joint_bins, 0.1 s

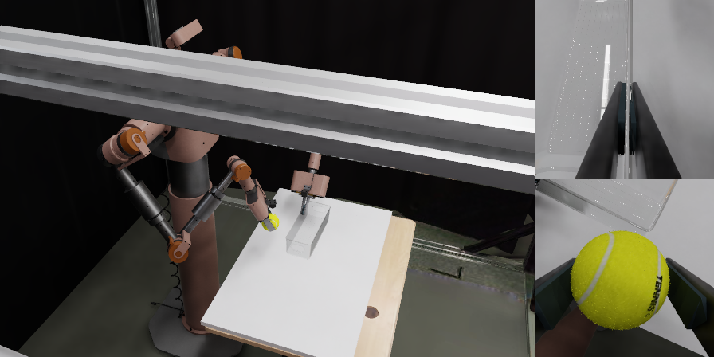R joints 125 -89 -128 -108 17 109 22, 376 -91 129, 39 18 -91, 41 -91 0, 65. L joints -115 -71 144 -95 -57 63 46, 450 100 55, 0 -65 -76, -100 4 -4, 2. Camera 865 -1476 1328, -28 78 -56, 94 34 0

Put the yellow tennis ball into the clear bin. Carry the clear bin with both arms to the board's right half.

128 128 128 128 128 128 128 182 129 128 128 128 128 128 129 0
